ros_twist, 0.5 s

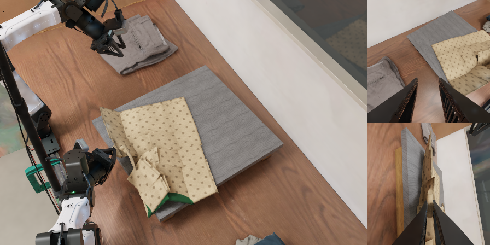R 173 -20 142, 75 57 -34, 43 -2 90, 11. L 328 250 274, 56 -36 -75, -53 -85 1, 39. Camera 26 -756 1221, 29 54 -79, 88 -47 0

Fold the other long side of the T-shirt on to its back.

right_twist: {linear: {x: -0.001, y: 0.000, z: -0.002}, angular: {x: -0.01, y: -0.01, z: 0.00}}
right_gripper: {position: 0.000}
left_twist: {linear: {x: 0.000, y: 0.000, z: 0.000}, angular: {x: 0.00, y: 0.00, z: 0.00}}
left_gripper: {position: 0.040}
